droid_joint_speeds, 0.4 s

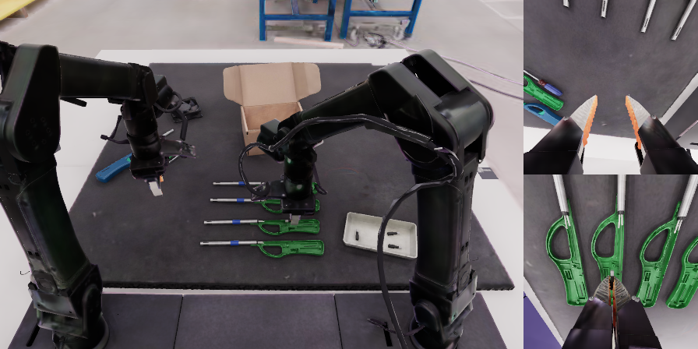R joints 42 111 66 -46 0 -51, 262 -80 32, -1 0 -100, 100 -2 -1, 5. L joints -10 102 71 -60 0 68, 311 223 98, -1 0 -100, -99 -17 1, 40. Camera -220 -7 623, 73 0 -69, 0 -100 -1

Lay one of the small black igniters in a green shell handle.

[0.01, 0.04, 0.01, 0.04, -0.01, 0.01, 0.81, 0.00, 0.00, 0.00, 0.00, 0.00, 0.00, 0.56]
